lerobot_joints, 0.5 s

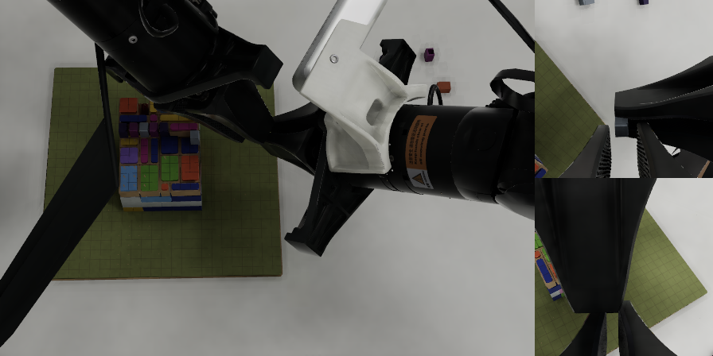R joints 36 99 -33 -36 -24 11, 274 -33 95, 41 64 -65, 88 -47 9, 6. L joints -28 115 -75 -48 58 30, 279 -8 110, -24 -61 -76, -41 -64 64, 14. Camera -22 14 680, 41 -6 -91, -4 -100 4
{"right_j1.pos": 35.6, "right_j2.pos": 99.0, "right_j3.pos": -33.1, "right_j4.pos": -35.7, "right_j5.pos": -24.4, "right_j6.pos": 10.9, "right_grip.pos": 6, "left_j1.pos": -28.3, "left_j2.pos": 115.0, "left_j3.pos": -75.1, "left_j4.pos": -47.8, "left_j5.pos": 57.7, "left_j6.pos": 30.0, "left_grip.pos": 14}

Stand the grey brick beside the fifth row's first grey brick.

{"right_j1.pos": 35.6, "right_j2.pos": 99.0, "right_j3.pos": -33.1, "right_j4.pos": -35.7, "right_j5.pos": -24.4, "right_j6.pos": 10.9, "right_grip.pos": 1, "left_j1.pos": -28.3, "left_j2.pos": 115.3, "left_j3.pos": -75.0, "left_j4.pos": -48.0, "left_j5.pos": 57.4, "left_j6.pos": 30.4, "left_grip.pos": 13}
